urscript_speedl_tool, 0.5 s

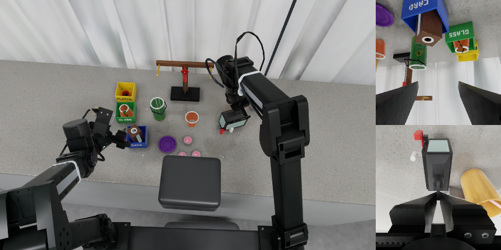R 189 766 463, 27 96 10, -32 -1 95, 5. L -240 737 358, 24 63 73, -95 0 32, 55. Camera 920, 0 89 45, 100 0 0

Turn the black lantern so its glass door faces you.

speedl(in_tool([0.009, 0.001, 0.030, 0.05, -0.02, 0.17]), a=5) # right
rq_move(255) # right
speedl(in_tool([0.000, 0.000, 0.000, 0.00, 0.00, 0.00]), a=5) # left
rq_move(87) # left
